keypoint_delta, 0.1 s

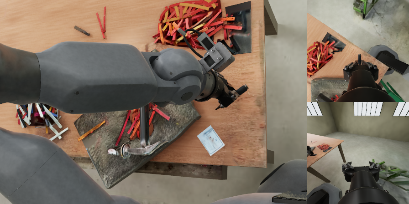R 428 620 126, -24 59 78, 95 -2 31, 90. L -208 822 193, 12 99 7, 54 0 -84, 16. Camera 874, -46 86 20, 88 47 0

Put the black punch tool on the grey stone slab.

L470487503494499510505499491
